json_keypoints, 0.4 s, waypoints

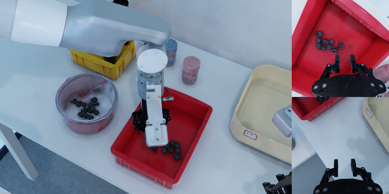R 393 -347 194, 24 40 -89, 86 -51 0, 27. L 424 -52 91, -13 -10 -99, -60 80 0, 21. Camera 33 -265 853, 50 30 -81, 51 -86 0
{"right": {"points": [365.2, -395.5, 300.0, 373.0, -335.4, 193.8, 413.9, -359.5, 193.8]}, "left": {"points": [439.7, -39.5, 209.6, 411.6, -35.5, 91.2, 436.4, -68.5, 91.4]}}

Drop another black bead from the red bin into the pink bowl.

{"right": {"points": [365.1, -395.8, 301.0, 372.8, -335.6, 194.8, 413.7, -359.6, 194.7]}, "left": {"points": [433.4, -82.8, 177.5, 404.7, -78.8, 59.2, 429.5, -112.1, 59.3]}}
